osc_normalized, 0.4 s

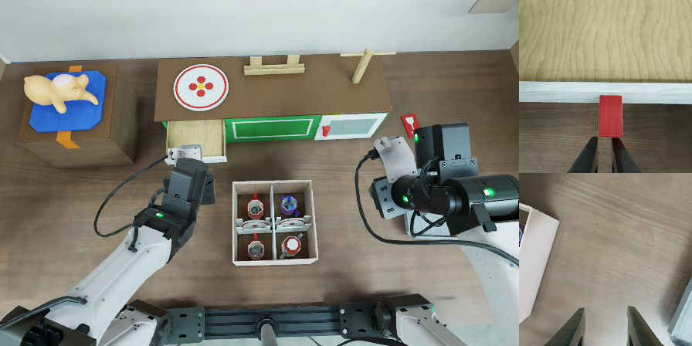R 244 -216 206, 34 13 -93, 30 -95 -2, 22. L 326 170 94, 68 3 -73, 4 -100 0, 7. Camera 68 28 791, 35 -1 -94, -3 -100 0

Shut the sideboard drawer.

[-0.052, -0.219, 0.080, 0.022, -0.150, 0.096, 0.51, 0.240, 0.004, 0.001, -0.007, -0.005, -0.007, 0.86]
